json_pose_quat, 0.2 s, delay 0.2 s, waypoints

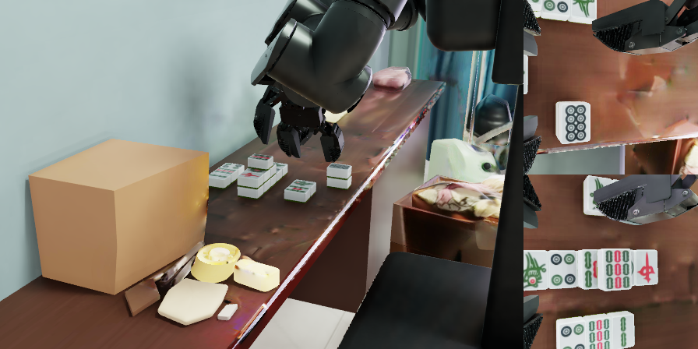R 344 -92 72, 0 48 -88, 100 0 0, 62. L 245 -29 76, 0 -48 -88, -100 -1 0, 56. Camera -135 1104 478, 38 -86 -35, -92 -40 0
{"right": {"position": [0.344, -0.092, 0.072], "rotation": [0.176, -0.685, -0.685, -0.176], "gripper": 0.062}, "left": {"position": [0.245, -0.029, 0.076], "rotation": [0.174, 0.687, -0.683, 0.175], "gripper": 0.056}}

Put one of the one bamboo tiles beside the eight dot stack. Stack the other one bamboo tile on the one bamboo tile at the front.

{"right": {"position": [0.348, -0.092, 0.052], "rotation": [0.177, -0.684, -0.686, -0.174]}, "left": {"position": [0.251, -0.021, 0.060], "rotation": [0.175, 0.686, -0.685, 0.173], "gripper": 0.055}}
